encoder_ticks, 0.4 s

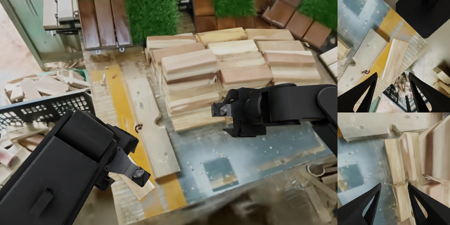R joints -49 12 35 -57 -9 57 55, 585 -82 92, 35 23 -91, 94 -15 32, 61. L joints 68 -27 -84 59 -43 -65 43, 522 190 74, -8 -29 -95, -71 69 -15, 70. Camera 392 173 583, 41 -21 -89, -23 -97 12
1487,2181,2451,1400,1951,2699,2677,61,2821,1743,1095,2722,1560,1306,2537,70

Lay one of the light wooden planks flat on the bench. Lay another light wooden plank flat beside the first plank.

1409,2134,2515,1534,2004,2752,2609,63,2869,1801,961,2661,1481,1369,2653,71
